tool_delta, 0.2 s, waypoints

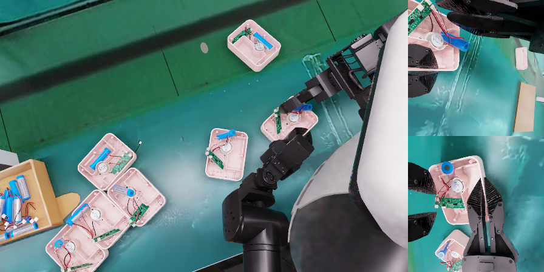R 208 860 234, -45 88 -14, -72 -45 -53, 29. L 269 909 177, 62 53 58, 68 1 -73, 2. Camera 943, 0 98 18, 100 0 0

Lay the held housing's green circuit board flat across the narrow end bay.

R499500520500500501499 L500500500500500500498
